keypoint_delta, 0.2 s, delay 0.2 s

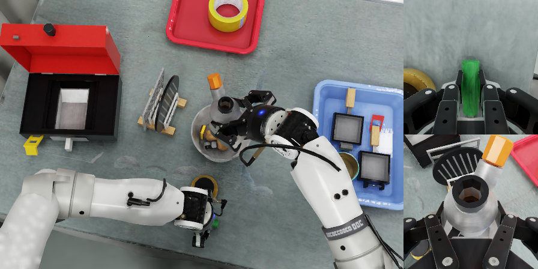R 50 847 321, -56 70 44, 62 0 79, 65. L 17 1034 109, 20 98 -3, -14 -1 -99, 20. Camera 1052, 0 95 31, 100 0 0

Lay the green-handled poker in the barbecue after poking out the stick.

R500500500525500532475500468 L499473499504501521498501481
